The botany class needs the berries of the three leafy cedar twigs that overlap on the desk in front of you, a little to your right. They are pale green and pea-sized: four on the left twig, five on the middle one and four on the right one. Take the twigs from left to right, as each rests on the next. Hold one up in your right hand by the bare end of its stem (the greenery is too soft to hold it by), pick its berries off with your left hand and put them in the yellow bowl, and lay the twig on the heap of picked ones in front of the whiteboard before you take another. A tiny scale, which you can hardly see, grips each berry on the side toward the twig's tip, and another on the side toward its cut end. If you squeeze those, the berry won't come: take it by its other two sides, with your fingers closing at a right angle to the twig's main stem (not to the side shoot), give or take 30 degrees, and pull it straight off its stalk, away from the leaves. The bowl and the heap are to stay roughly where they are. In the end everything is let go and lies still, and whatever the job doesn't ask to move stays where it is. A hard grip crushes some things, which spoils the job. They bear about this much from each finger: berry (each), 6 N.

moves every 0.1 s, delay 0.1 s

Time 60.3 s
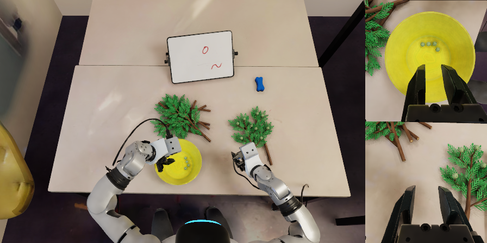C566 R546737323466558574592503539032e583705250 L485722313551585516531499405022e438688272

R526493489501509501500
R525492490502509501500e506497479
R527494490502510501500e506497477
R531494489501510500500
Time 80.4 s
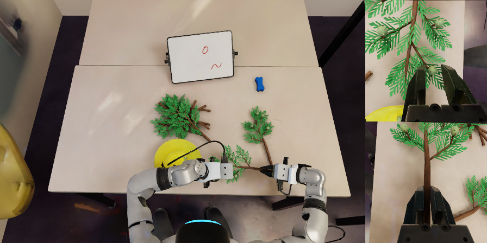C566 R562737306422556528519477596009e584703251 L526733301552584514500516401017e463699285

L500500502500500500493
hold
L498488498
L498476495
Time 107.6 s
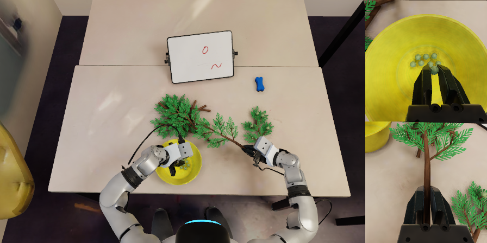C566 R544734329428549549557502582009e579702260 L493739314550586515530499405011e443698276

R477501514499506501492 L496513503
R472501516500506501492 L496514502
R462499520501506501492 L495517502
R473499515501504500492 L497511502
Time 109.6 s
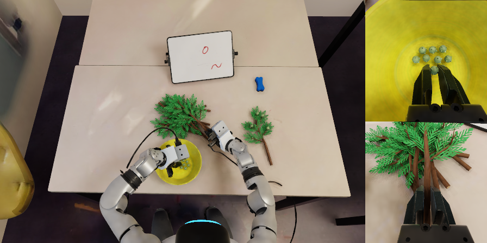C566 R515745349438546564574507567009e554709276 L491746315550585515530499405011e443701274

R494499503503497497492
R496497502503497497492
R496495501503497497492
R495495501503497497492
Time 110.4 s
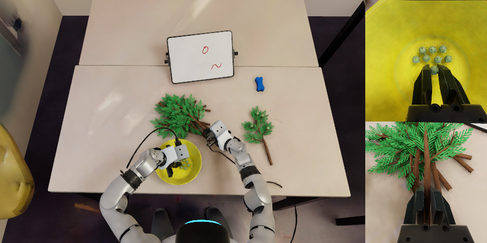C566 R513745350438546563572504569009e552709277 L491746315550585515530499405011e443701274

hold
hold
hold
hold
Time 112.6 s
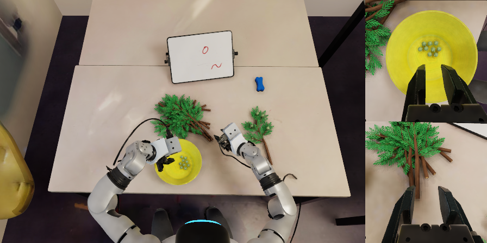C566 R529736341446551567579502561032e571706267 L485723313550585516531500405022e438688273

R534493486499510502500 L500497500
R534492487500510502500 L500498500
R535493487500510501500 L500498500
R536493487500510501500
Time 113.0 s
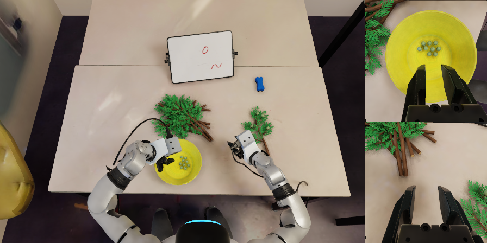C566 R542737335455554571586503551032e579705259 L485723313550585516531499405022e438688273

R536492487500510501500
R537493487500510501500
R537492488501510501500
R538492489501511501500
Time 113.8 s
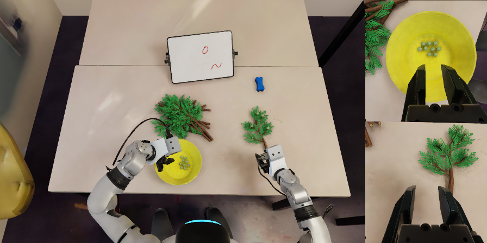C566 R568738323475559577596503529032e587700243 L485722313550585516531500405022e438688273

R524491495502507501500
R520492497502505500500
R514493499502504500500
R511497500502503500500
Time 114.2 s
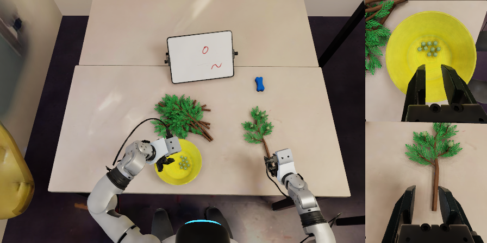C566 R574737321479559578597503524032e588698240 L485722313550585516531500405022e438688273

R510501500502503500500
R511503500502503500500
R511503500
R511504499
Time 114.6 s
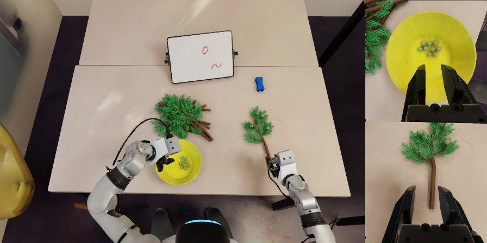C566 R575739320479558579597504522032e588699239 L485722313550585516531500405022e438688273

R510505498500502499500
R509505498
R507502499
R507501499
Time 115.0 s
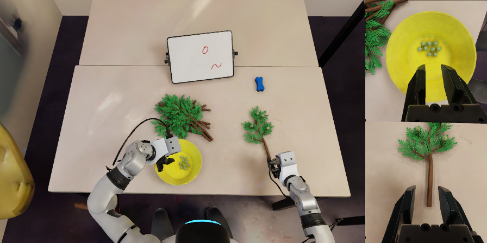C566 R576740320480558579598504521032e588699239 L485722313550585516531500405022e438688273

R506500499
R506499500
R505499500
R505499500
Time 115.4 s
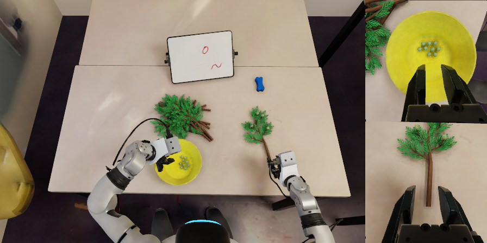C566 R577741320480559579598504521032e588700238 L485722313550585516531500405022e438688273

R504499500
R504498500
R502497501
R501498501
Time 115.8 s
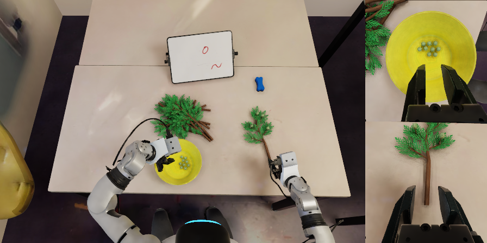C566 R578741320481558579598504521032e588700238 L485722313550585516531500405022e438688273

hold
hold
R499507506500501500500
R498514512
R499515508
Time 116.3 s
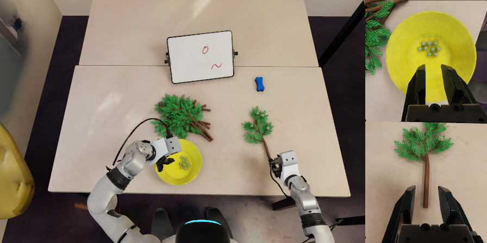C566 R577741323481556581598504520032e587701240 L485722313550585516531500405022e438688273

R500518505498501499500
R498517505
R496516508
R498513505
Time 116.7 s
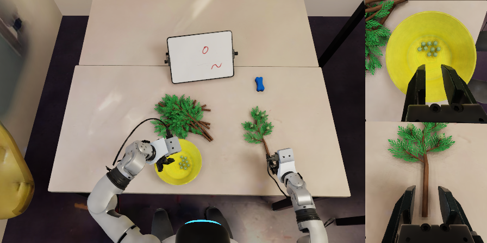C566 R578746325483557580598504518032e585705243 L485722313550585516531500405022e438688273

R498511504499500499500
R497510503
R496510504
R496510504
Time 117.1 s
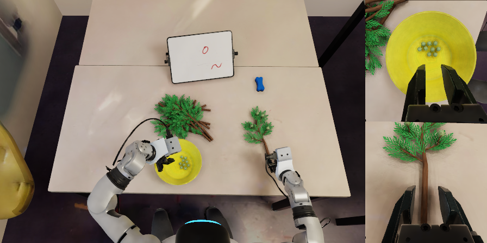C566 R578748327484558580598503518032e584707245 L485722313550585516531500405022e438688273

R496510504499500500500
R496508503
R497505501
R497503500
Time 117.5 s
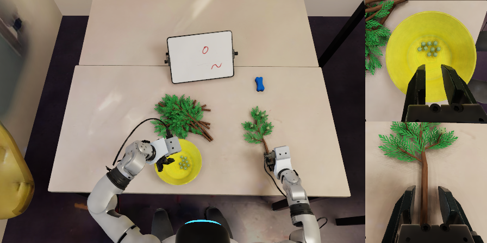C566 R578750329485558580599503516032e583708247 L485722313550585516531500405022e438688273

R496503499
R495503499
R495502500
R496502499
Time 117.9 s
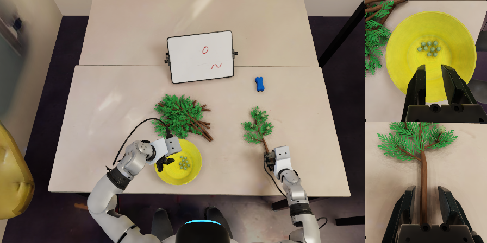C566 R577751328485558580599503517032e583708247 L485722313550585516531500405022e438688273

R497501500
hold
hold
hold
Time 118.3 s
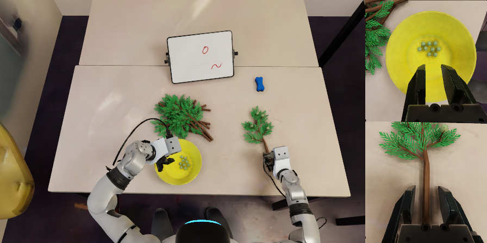C566 R577751328484558580598503517032e583709247 L485722313550585516531500405022e438688273

hold
R499499500500500500495
R498499500500500500495
R498500500500500500492
R500500499500501500492
R501501499500501500492
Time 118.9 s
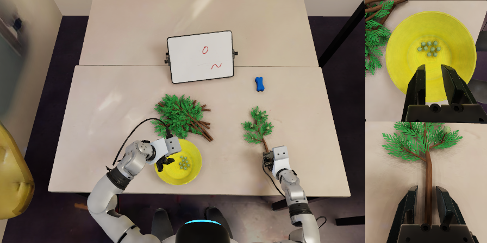C566 R576751329484558580598503518022e583709247 L485722313550585516531500405022e438688273

R501501499500500500492
R502501500500500500492
R502501500500501500493
R502501499499501500494
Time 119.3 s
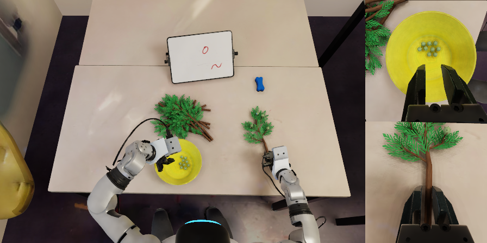C566 R576751328484558580598503518011e583709247 L485722313550585516531500405022e438688273

R501500499500500500495
R501500499500500500495
R501500500500500500495
R501486500503500501495
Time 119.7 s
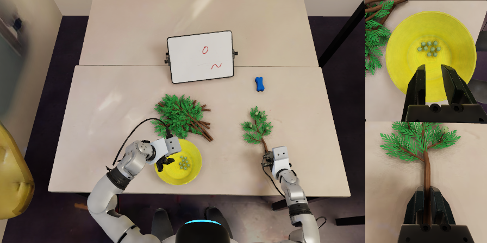C566 R576751328484558580598503518009e583708246 L485722313550585516531500405022e438688273

R501471500506500502506
R496464497509494502500
R491465496510487501500
R489476492508481499500 L506498499501501500500
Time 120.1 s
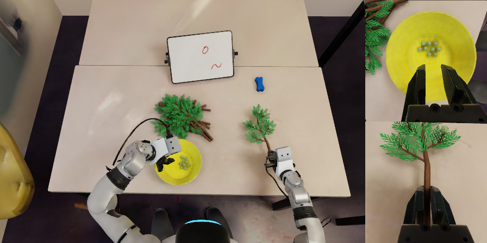C566 R576743326479553582597501524009e585705243 L485722313550585516531500405022e439688273

R489483491507478497500 L511497498501503500500
R490490489506477496500 L519496497502505500500
R493494488505477495500 L523496496503506500500
R493497486504477494500 L527496495503507501500
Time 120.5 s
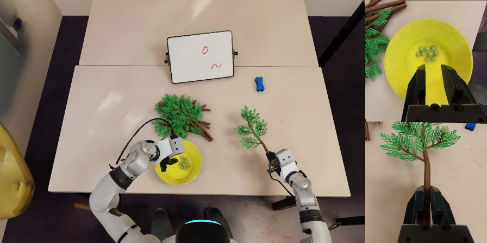C566 R571738322459548577587496549009e586702242 L490721312551585515525502403022e441688275

R494499486503477494500 L529494494503507501500
R493498486503477494500 L530494494504507501500
R493498486503478494500 L528495494503507501500
R492500484503477494500 L528494495504507501500
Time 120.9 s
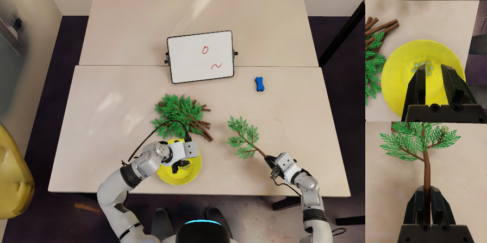C566 R568737317442550564569488571009e586702243 L501719310552584515516507402022e446688279

R493499485503477495500 L528495496504507502500
R494500486503479495500 L526497496503506502500
R495501487502482496500 L522498496502505502500
R496501489501485496500 L517499498502503501500
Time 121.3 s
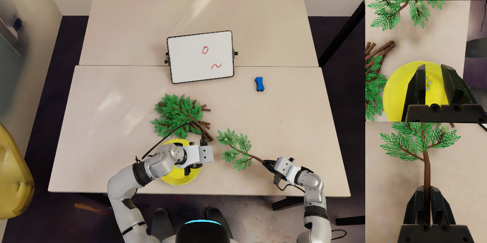C566 R565737312430552549548482586009e585703246 L511716308553584514506512401022e452687283

R496501490501486497500 L513499499502503501500
R497501491501487497500 L510499500
R497501492501489497500 L509499501501502501500
R498501493501491497500 L508500501
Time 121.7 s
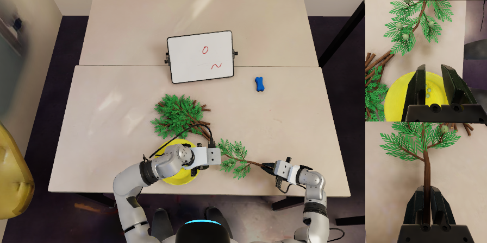C566 R563737309425554539533479592009e584703249 L516715307553584513502514401022e456686284

R498501494500493498500 L505500501501501501500
R498501495501493499500 L505500501502501501500
R497500494501492499500 L506500501
R497500495501492499500 L507500501502501501500
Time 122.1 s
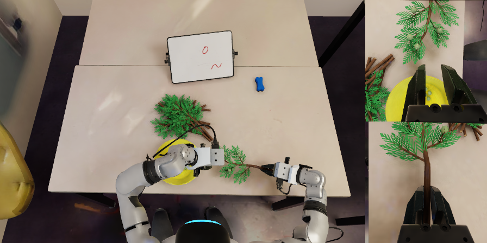C566 R562737307423555532524478595009e584703250 L518715306553584513500515401022e458686285

R498500496500495499500 L503501501
R499501498 L501501502
L500501502
L500501502
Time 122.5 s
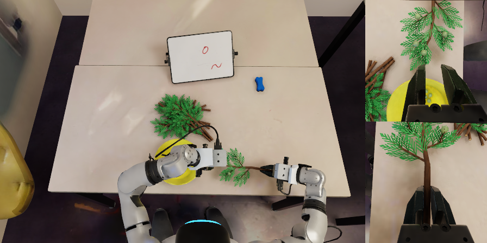C566 R562737306422556529520478595009e584704251 L519715306553584513499516401022e459685285

L500501502
L500501502
hold
hold
hold
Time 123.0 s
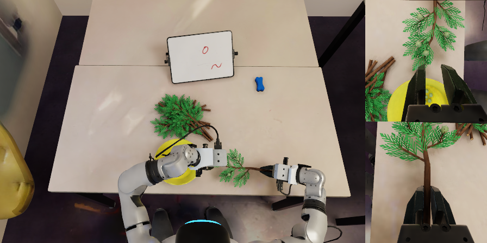C566 R561737305422556529519478596009e584704251 L519715307552584514500516401022e459686285

hold
R500499501501500500490 L507509505
L514517509
L513515508
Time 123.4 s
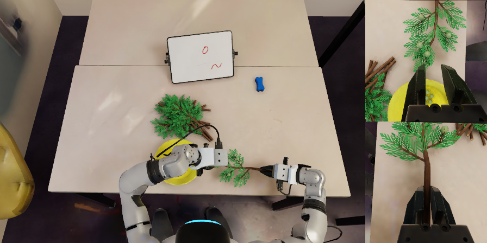C566 R561737305422556529519477596009e584704251 L522717308553584514499517401022e461686285

L507516509
L505517507
L506519506
L505515505
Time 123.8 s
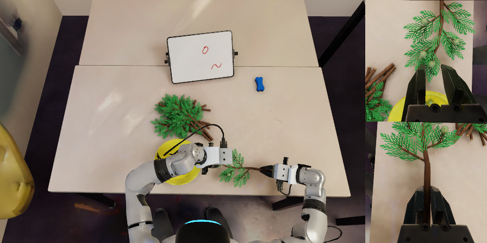C566 R561737305422556529519477596009e584704251 L525723310552584514499517401022e464689286

L503510504
Re501494502 L501509503
Re502494502 L501510501
L501510501
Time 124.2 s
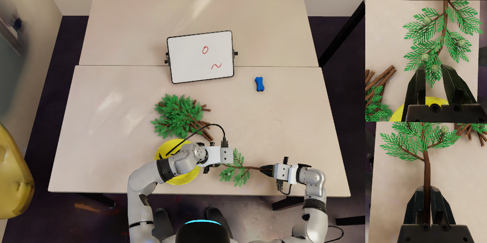C566 R562736306422556529519476595009e584703251 L525725312552584514500517401022e465691286

R499502499 L501510501
R501501500 L501510501
L501508500
L501505499
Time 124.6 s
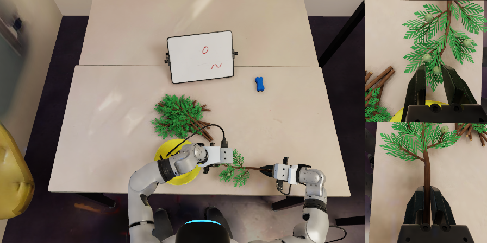C566 R562737306422556529519477595009e584702251 L526729312552584514500517401022e465693286

L500503499
L500502499
L500502498
L500502498
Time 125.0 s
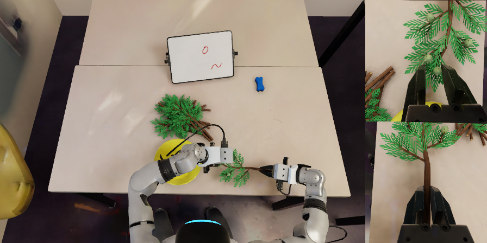C566 R561737306422556529519477596009e584702251 L526729313552584515500517401022e466693286

L500501498
hold
hold
hold
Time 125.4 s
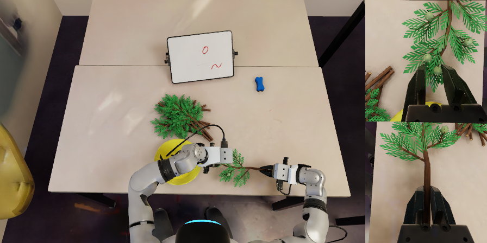C566 R561737306422556529519477595009e584702251 L526729312552584514500517401022e465693286

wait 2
L500502497
L499504495
L499503496
hold
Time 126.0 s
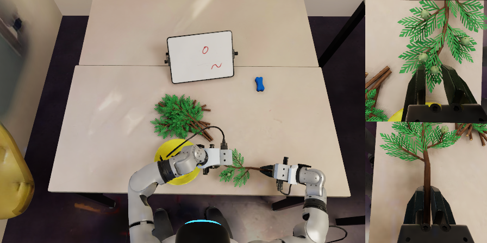C566 R561737306422556529519477595009e584702251 L525731311552584514499517401022e465694286

hold
hold
hold
L500500501500500500488
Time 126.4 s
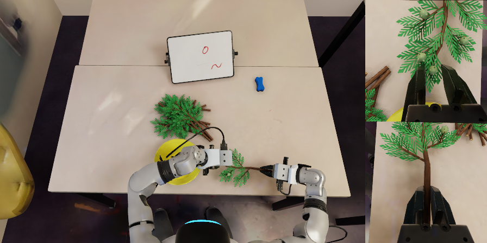C566 R561737306422556529519477595009e584702251 L525730311552584514500517401022e465694286

L500500502500500500488
L500500502500500500493
hold
L498489498
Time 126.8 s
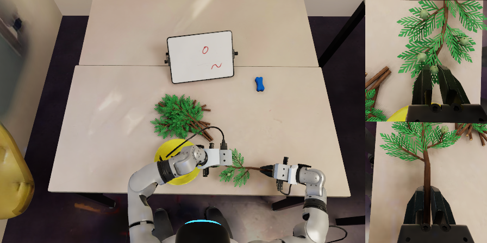C566 R561737306422556529519477595009e584702251 L526730311553584514500516401011e464693286

L496477495499499500500
L483477498497495499500
L471484502494491498500
L468491504494490499500
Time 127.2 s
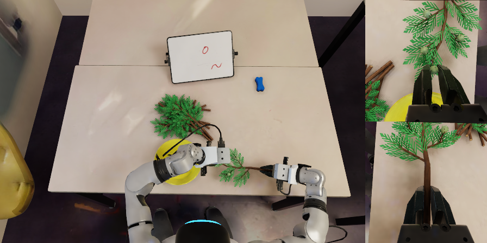C566 R561737306422556529519477595009e584702251 L519724312552584516507514401011e461691285

L468495504493490498500
L466498505493490498500
L464499507493489498500
L466506506494490498500
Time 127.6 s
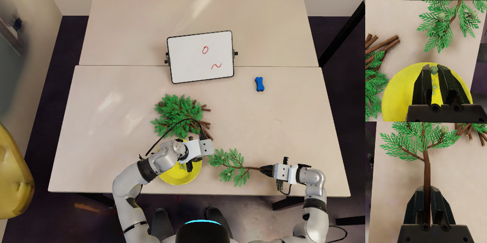C566 R561737306422556529519477595009e584702251 L506723315550585516521506402011e452690282

L467513507494491498500
L474513506496493498500
L480520506498496499500
L483528505
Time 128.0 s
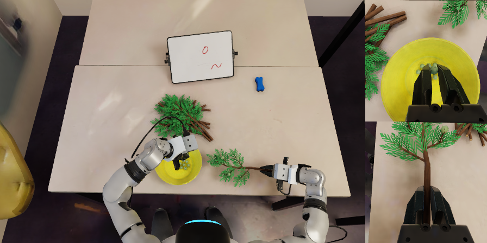C566 R561737306422556529519477595009e584702251 L497728317551585515529500404011e447692279

L487523504
L491520504
L492520503
L492521503
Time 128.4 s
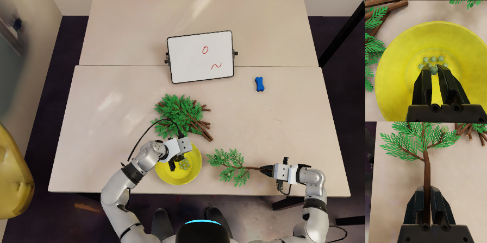C566 R561737306422556529519477595009e584702251 L493736317551585515530499405011e445696277

L494517503
L495514503
L496512502
L497510501
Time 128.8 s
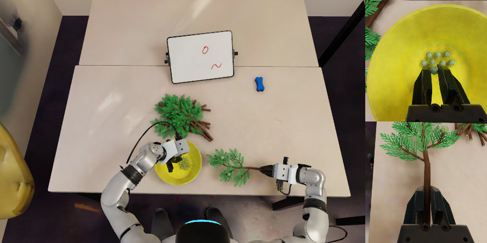C566 R561737306422556529519477595009e584702251 L491742318551585515530499405011e444699276

L497509501
L497509501
L496510501
L497509501
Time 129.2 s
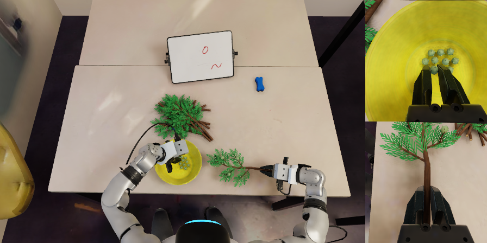C566 R561737306422556529519477595009e584702251 L491744318551585515530499405011e444700276

L498506500
L499503500
L499502500
L499502500
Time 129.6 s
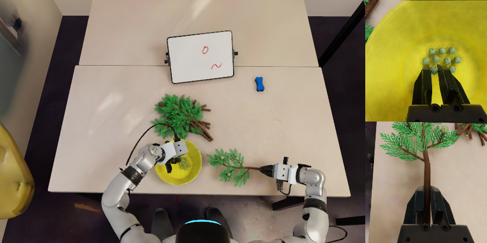C566 R561737306422556529519477595009e584702251 L490745318551585516530499405011e444700276

L499502500
hold
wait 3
L500500500499499500512
L500500500499499500512
